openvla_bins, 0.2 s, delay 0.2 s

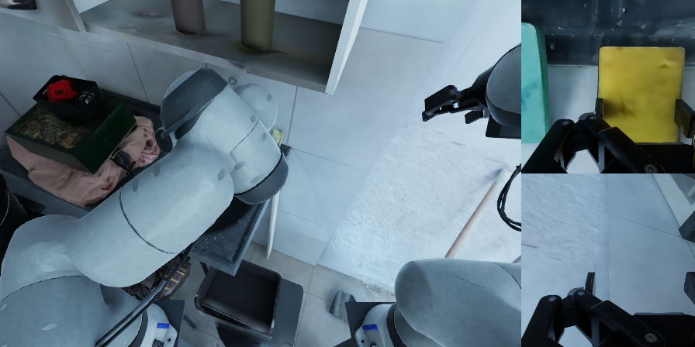R 387 -116 551, -4 19 98, -100 -6 -3, 88. L -160 -209 1030, 32 -35 88, -93 -31 22, 69. Camera 888, 2 -63 -78

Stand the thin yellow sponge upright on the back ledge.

128 128 128 128 128 128 255 128 130 132 128 128 128 85
